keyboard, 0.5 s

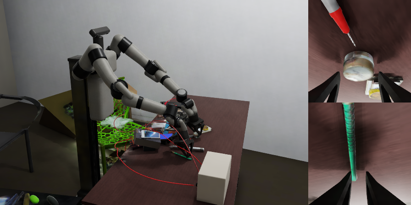R 178 802 1408, 27 94 -23, 64 0 77, 20. L 256 793 1664, 27 95 16, -50 -1 86, 52. Camera 823, 0 34 94, 100 0 0

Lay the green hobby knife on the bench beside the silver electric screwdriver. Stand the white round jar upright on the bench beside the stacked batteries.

R> a1 r9 L> r10 w1
